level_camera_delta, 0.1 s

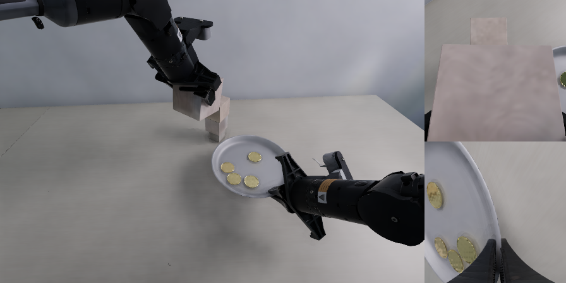R 133 376 230, -34 76 55, 39 65 -66, 3. L -43 221 388, 25 88 40, 82 2 -57, 79. Camera 443, -1 69 72, 100 2 0

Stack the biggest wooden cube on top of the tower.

R500500500500500500497 L512501535508498493459
